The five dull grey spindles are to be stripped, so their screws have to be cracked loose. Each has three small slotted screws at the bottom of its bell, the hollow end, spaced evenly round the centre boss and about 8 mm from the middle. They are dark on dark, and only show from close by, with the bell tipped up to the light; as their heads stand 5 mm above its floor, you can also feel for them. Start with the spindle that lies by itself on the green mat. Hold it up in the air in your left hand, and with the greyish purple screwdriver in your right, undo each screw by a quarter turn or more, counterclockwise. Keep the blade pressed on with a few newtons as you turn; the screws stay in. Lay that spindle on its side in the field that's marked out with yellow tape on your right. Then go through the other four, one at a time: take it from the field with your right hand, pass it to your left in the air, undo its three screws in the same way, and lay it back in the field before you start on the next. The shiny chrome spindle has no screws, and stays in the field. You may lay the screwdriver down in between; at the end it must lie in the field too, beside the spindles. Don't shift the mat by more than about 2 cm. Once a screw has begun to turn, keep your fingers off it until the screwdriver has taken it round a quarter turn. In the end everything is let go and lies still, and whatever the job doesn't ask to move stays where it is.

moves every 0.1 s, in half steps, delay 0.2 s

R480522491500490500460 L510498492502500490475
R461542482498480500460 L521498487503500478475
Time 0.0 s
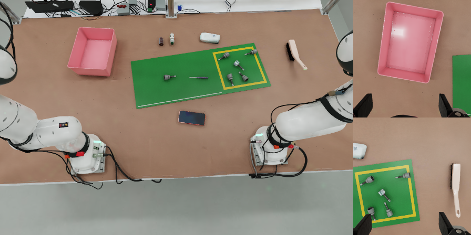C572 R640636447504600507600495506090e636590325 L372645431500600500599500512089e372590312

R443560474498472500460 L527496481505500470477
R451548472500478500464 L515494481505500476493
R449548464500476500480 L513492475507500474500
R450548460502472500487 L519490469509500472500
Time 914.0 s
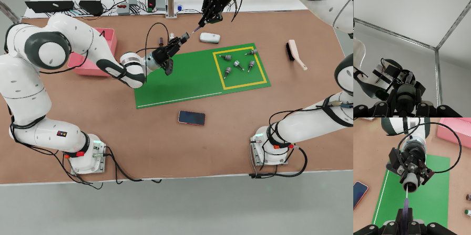C572 R530651406451586485464495593010e626588314 L514664402579443520506540592029e393613345

R506502488524486499491 L516504501462530494490
R506502488524486499491 L516504499462530494490
R506502488516488499491 L516502497474524497490
R506502488510492498491 L516502497484518497490
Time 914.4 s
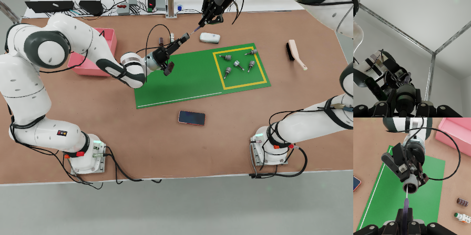C572 R530651406449586491458484589010e628587311 L514664402579443520519555581029e392614346

R506502490506496496491 L514502499492512500490
R504502492504496496491 L514502501494508500490
R504502492 L512500501496508502490
R504502492 L512500499496508502490
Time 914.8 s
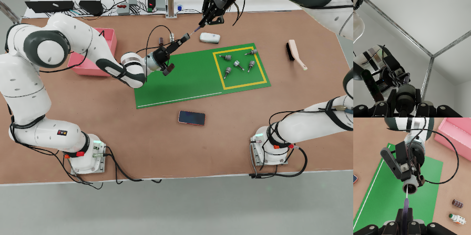C572 R530651406449586494455480587010e628587309 L515664402579443520525561576029e391614347

R504502492 L512500499496508502490
R504502492 L512500501498506502490
R504502490 L512500499
R504502490 L512500499
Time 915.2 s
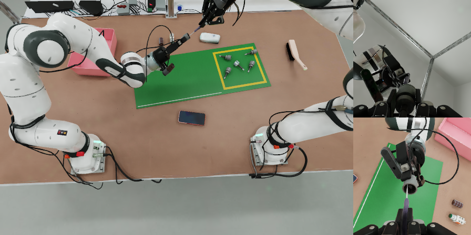C572 R530651406449586494455480587010e628587308 L515664402580443519526561575029e391614347

R504502490 L512500499
R508500492 L512500499
R510496492 L512500499
R518492495 L512500499
R524488495 L512500499
R530484497 L512502499
R536482498 L510502498
R536480498 L504506498
R536480500 L500508498
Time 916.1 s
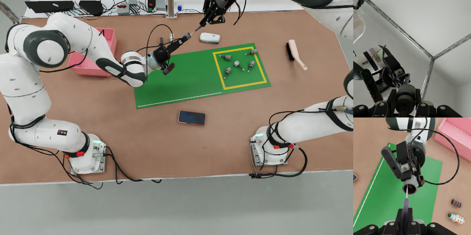C572 R531650406449586494455479587010e629586308 L516663402580443519526561574029e391614347

R534480499 L496510498
R534480501 L494510500
R550468506500498498491 L494510502
R566456511 L492510502
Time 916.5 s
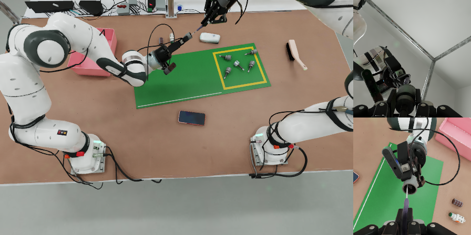C572 R532650406449586494454479587010e629586308 L517663402580443517527561574029e391614347

R581448515498498500491 L492510502
R591442518498498502491 L490508504
R573482515492494508491 L492502500
R548524508488492511491 L494494496
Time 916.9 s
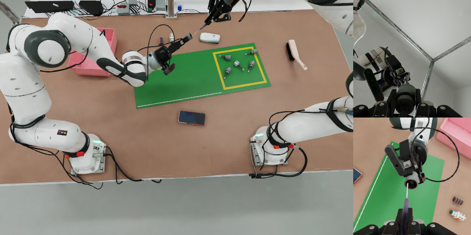C572 R538648407449586493454480587010e630586307 L517665402581444518527562574029e391615347

R530558507483490513491 L496490494
R518582507481490513491 L496488494518488501490
R510592508482492511491 L496490494536476506490
R506592510484492511491 L498494494550466510490
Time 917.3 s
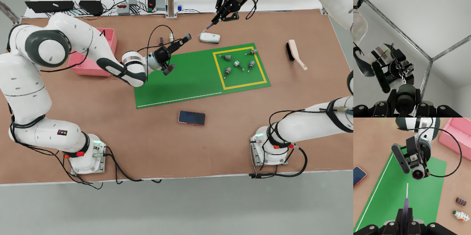C572 R544651408445582487452482586010e631586308 L517665402581444519526562574029e391615348

R506566510488494509491 L500496494542470510490
R505562512490494512491 L502496492546468512490
R505562512490496512491 L504496492550464512490
R505572514487494513491 L504494492555460514490
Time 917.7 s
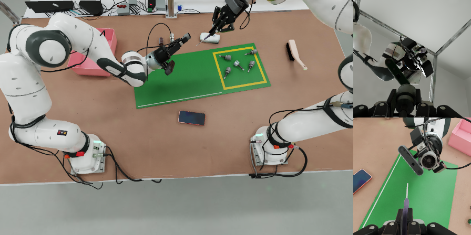C572 R543666407442578477450488585010e629588315 L516665403580443518513547587029e392615348

R507560514492496512491 L504492494544468512490
R505566516490496512491 L504490496546466512490
R503568516490496512491 L504486498550462512490
R503576514487494513491 L504486500556458512490
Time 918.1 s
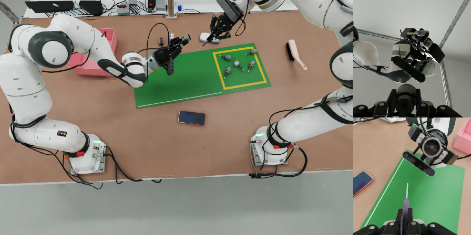C572 R543677407439573471448490585010e627589322 L516666402580443517496524597029e393615348

R503560514490494512491 L504486500544464510490
R503564516490494512491 L504486500544464512490
R503566518487494513491 L504486500548460512490
R501570518487494515491 L504486500553456514490
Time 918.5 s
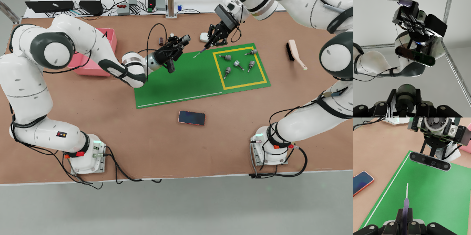C572 R542689407436569465446493584010e625593329 L516666401580443517479500598029e394615347

R501554520489494514491 L502486500544464510490
R499556522487494513491 L502486500546464512490
R495558524487492515491 L502486500550462512490
R493566524485492517491 L502486500554456512490
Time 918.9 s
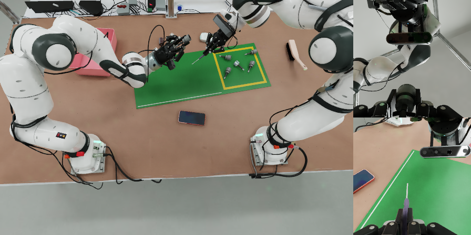C572 R542702407434564460445496583010e622597338 L516666402580443517464475590029e396614346

R495552524487492515491 L502486500544464510490
R495558524485492515491 L504486500544464510490
R495560524485492517491 L502486500548462512490
R493566524485492519491 L502486500554456512490
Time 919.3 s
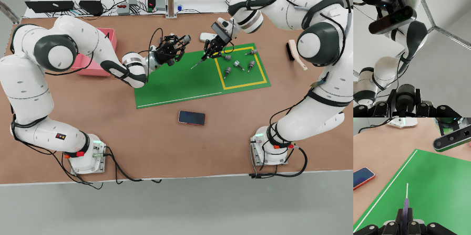C572 R541714407433558454442498582010e620604347 L516666402580443517452453574029e397614345

R495550524487494517491 L502486500544464510490
R495556524487494517491 L502486498548462512490
R495560524487494515491 L502486500554456512490
R495560524487494515491 L502484500557454514490
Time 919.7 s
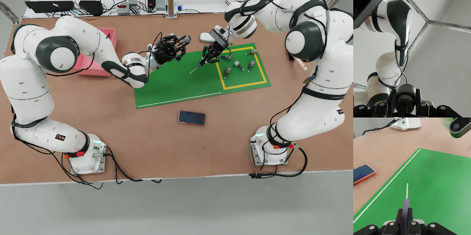C572 R541726407432552448440500580010e618612356 L516666402581443517444435551029e399614344

R495568524491496514491 L502484500567446515490
R497566524494498512491 L502484498571444517490e509484478
R499548524498498510491 L500484498559452514490e507484480
R499538524498500510491 L498480496538470510490
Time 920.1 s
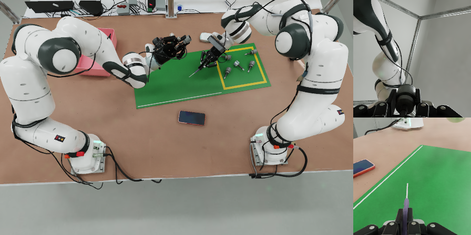C572 R540738407431547445438502579010e617622364 L516666402581443517441421516029e400613343

R499528526500500508491 L496478494520484509490
R501522524500500508491 L494478490510490506490
R501520524502500508491 L494480490508494508490
R501516524502502506491 L495482488506494508490
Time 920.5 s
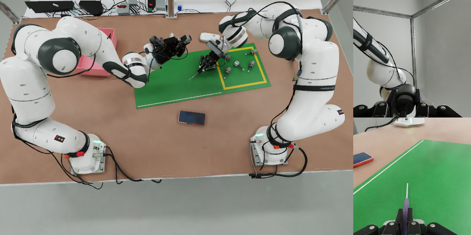C572 R540747407431545443438503578010e616629368 L516665402581443516443418493029e400613342

R501512522502502506491 L496486490504496508490
R501508522502502506491e521522517 L498488492504496508490
R501506522502502506491e521522517 L500492494504496506490
R503508522500500506491 L500492494504496506490
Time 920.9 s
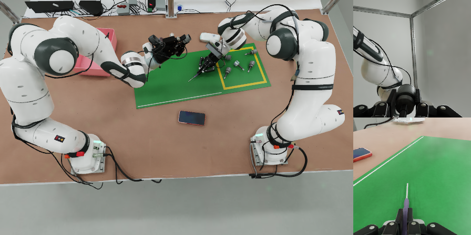C572 R539751407431545443438503578010e616632369 L516664401581444516444417491029e400611341

R507510520 L502494494504496506490
R509508520 L502494494504496506490
R509502518 L502494494502496504490
R509498518 L502494496
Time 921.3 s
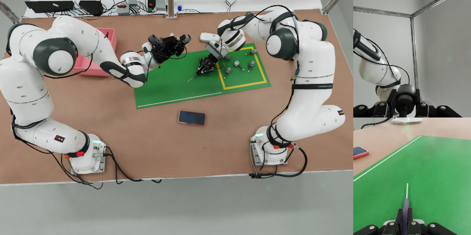C572 R539753408430544444439502579010e617634370 L515663401582444516445417491029e399610340

R509498518 L502496498
R509498516
R509498516 L500502504
R511498514 L500502506
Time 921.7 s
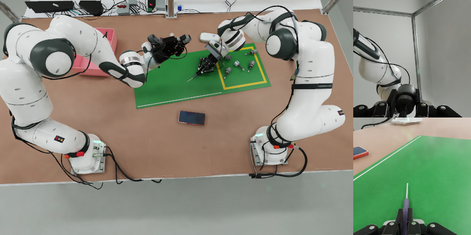C572 R538753408429543444439502579010e617635371 L516662399583446516447416489029e399609338

R510498510 L500502506
R508498504 L500502504
R504498498
R500498494
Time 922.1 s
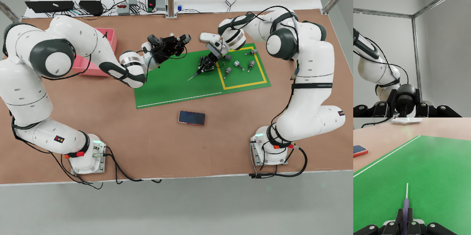C572 R539753410429543444438501579010e618636372 L515662400582446517447416489029e399608338

R498498494
R498498494
R498498494
R500498496
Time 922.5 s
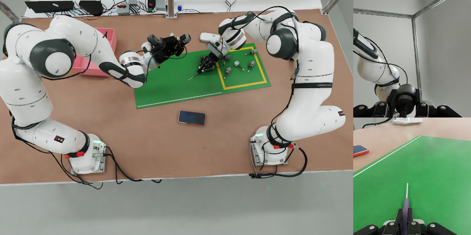C572 R540753410429543444438501578010e619636372 L515662400582446517447416489029e399608338

hold
hold
R500500498500500500525
R500500498500500500525
R500500498500500500525
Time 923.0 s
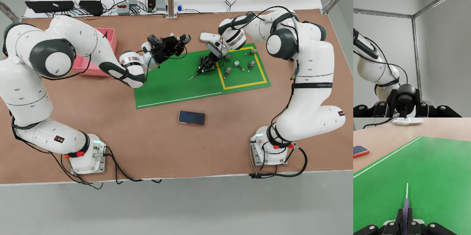C572 R540753410430543443438501578010e619636372 L515663400582446517447416489029e399608338

R500500498500500500513
hold
L502496502
L502496502
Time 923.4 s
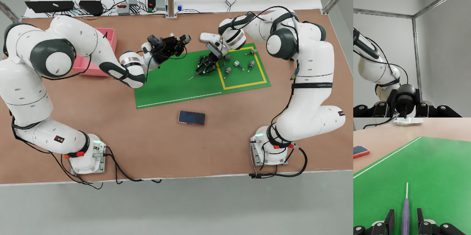C572 R540753410430543443437501578035e619636372 L515663400582446517447416490029e399609338

L502496502
hold
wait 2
R512454508
R523408517
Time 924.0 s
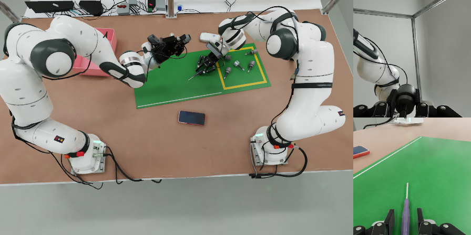C572 R540753410430543443437501578035e619636372 L515663400582446517447416489029e400609338

R523362517500508500526
R519332513500516502526
R508318496498526502524
R497318480494532504511
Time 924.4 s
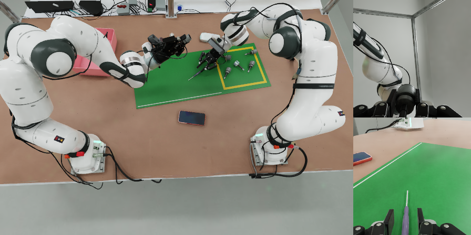C572 R541743412429542443437499578043e620631369 L516663400582446517447416489029e400609338

R489324468492534506500
R486330463492536506500
R485334465492538506500
R487338469492538506500
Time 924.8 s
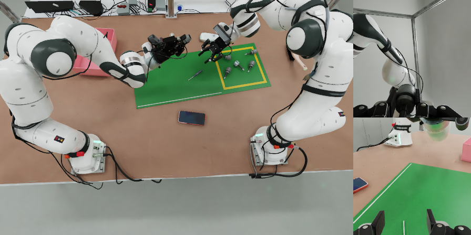C572 R540717412422539451446498584060e623613358 L516663400582445517447416489029e400609338

R489338472494538506500
R489338474494538504500
R479344475494540504500
R469348473492542504500
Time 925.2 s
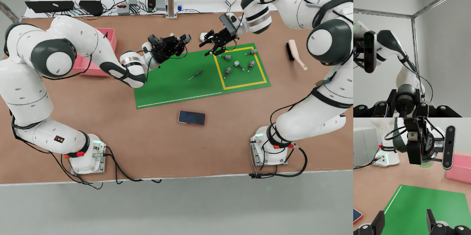C572 R537693408414533462460498591060e627599342 L516663400582445517447416489029e400609338

R455392472494532502500
R449436474494522500500
R447470482496514498500
R460490494494510500500
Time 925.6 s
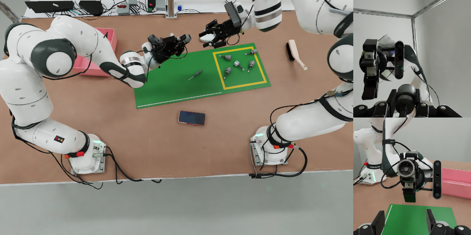C572 R532672404408530475473498596060e628590325 L516663400582445517447416489029e400609338

R464498502494508500500
R468498509494508502500
R468498511496508500500
R466500511496508500500
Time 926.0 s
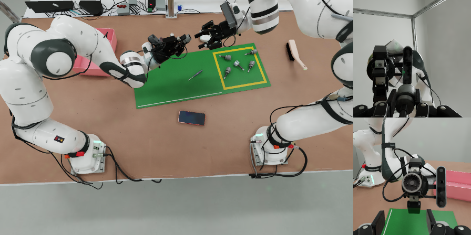C572 R526670400408531477475498597060e628589320 L516663400582445517447416489029e400609338

R466498511496508500500
R465498513494508502500
R467496515494508502500
R467498515494508502500
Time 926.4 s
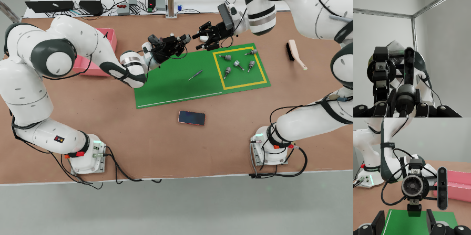C572 R523671399408531477475498597060e627589320 L516663400582445517447416489029e400609338

R473496517496508502500
R477494519496508502500
R481492519496506500500
R483492519496506500500
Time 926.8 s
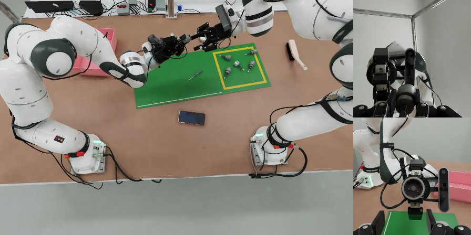C572 R521671398408531477476499597060e627589320 L516663400582445517447416489029e400609338

R483492519496506500500
R483492519496506500500
R485492517496506502500
R487494513
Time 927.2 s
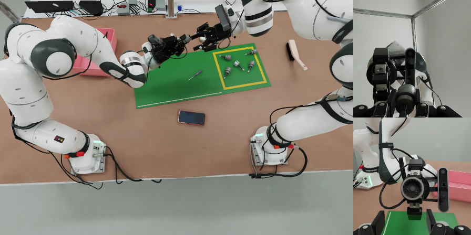C572 R520671399408531478476499597060e627589320 L516663400582445517446416489029e400609338

R494498510
R498500506
hold
hold
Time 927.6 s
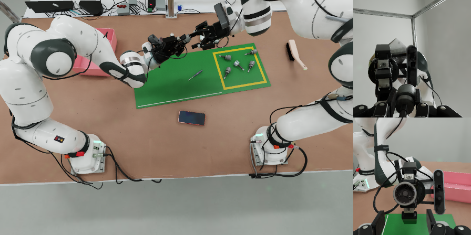C572 R519671400407530479478500598060e626589321 L516663400582445517446416489029e400609338

hold
hold
hold
R506492500505500484516
R512486501507500468516
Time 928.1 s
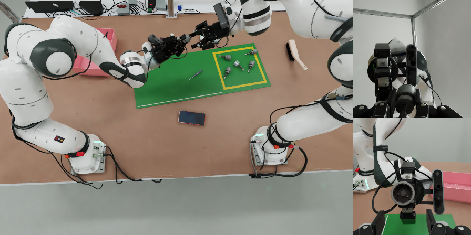C572 R518671401407530479479501598060e626590322 L516663400582445517446416489029e400609338

R516480497512498452515
R518470491514498445500
R520466489516498443500
R524470489516498443500
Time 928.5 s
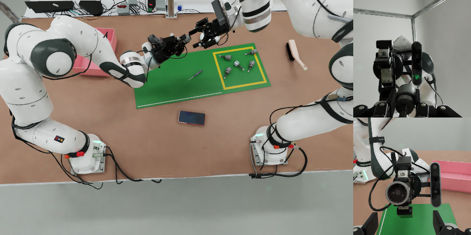C572 R519670403412543480479502598076e626589320 L516663400582445517446416489029e400609338

R526476491516498443500
R526484497514498443500
R526486499514498445500
R524486503514498445500
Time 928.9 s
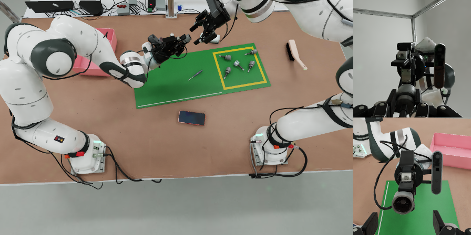C572 R521665401428568484479501598076e626587313 L516663400582445517446416489029e400609338

R524486501512498444500
R524486499510498442500
R522488501510498442500
R518490507510498442500
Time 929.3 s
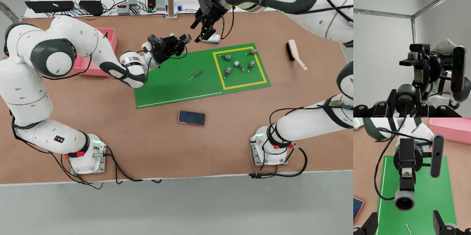C572 R523662401449586490480499598076e625587312 L516663400582445517446416489029e400609338

R516494511508498442500
R513496515508498442500
R507502516506498454500
R501508518503498466500
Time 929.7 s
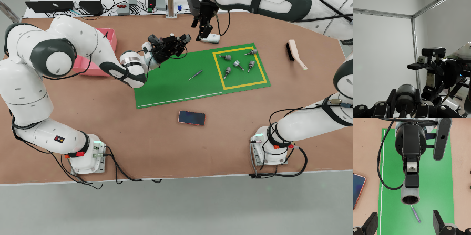C572 R524659400475597496479499598076e622588315 L516663400582445517446416489029e400609338

R501514516503498474500
R503518514503500478500
R500520510503500482500
R496520506501500484500
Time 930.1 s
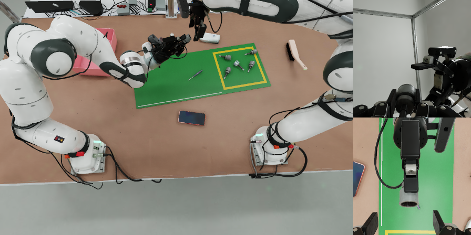C572 R522659400489599498479499598076e618591321 L516663400582445517446416489029e400609338

R496520506501498486500
R498518506501498488500
R500518508502500490500
R508512508502500490500
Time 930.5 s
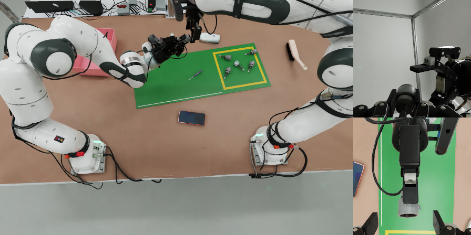C572 R518662399492600498479500598076e616593324 L516663400582445517446416489029e400609338

R508512510502500490500
R506512510504498490500
R504514510504498490500
R502514510504498490500
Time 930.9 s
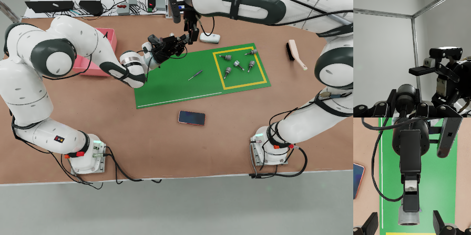C572 R516663399492600497479501598076e615593325 L516663400582445517446416489029e400609338

R505512512502500492500
R509508514502500492500
R513506517504500492500
R513506515504500492500
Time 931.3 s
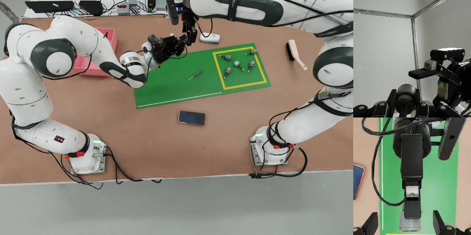C572 R515664398493600497479501598076e614594326 L516663400582445517446416489029e400609338

R515506515504500492500
R515506513504498492500
R512504510502498492500
R510504506
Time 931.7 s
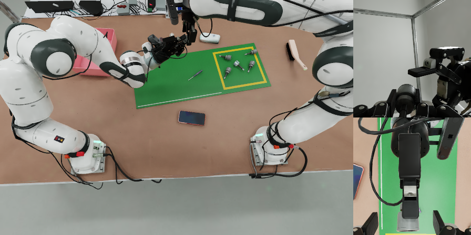C572 R515664399494600498479500598076e613594326 L516663400582445517446416489029e400609338

R506502502
hold
hold
R500498496
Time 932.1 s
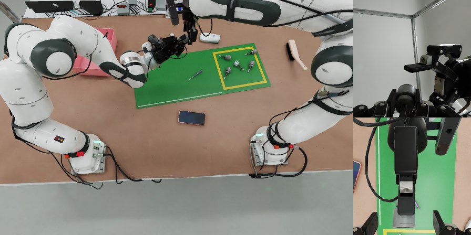C572 R516665400496600499478500598076e613595327 L516663400582445517446416489029e400609338

hold
hold
R502500500500500500460
R502500500500500500460
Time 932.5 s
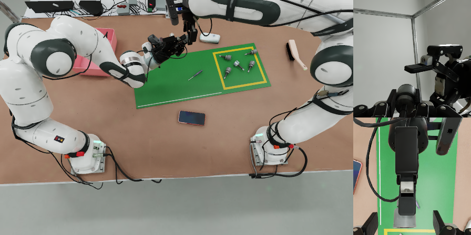C572 R516665400497600499478501598076e613595327 L516663400582445517446416489029e400609338

R502500500500500500460
R502500500500500500460
R502500500500500500460
R502500500500500500467
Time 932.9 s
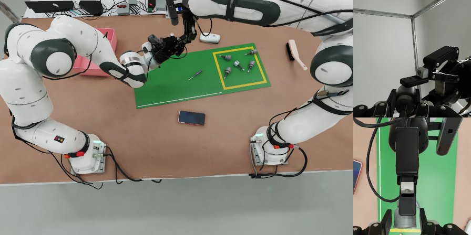C572 R516665400497600499478501598038e613595327 L516663400582445517446416490029e400609338

R502500500500500500470
R502500500500500500470
R502500500500500500470
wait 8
L500500498500500500535
L500500498500500500535
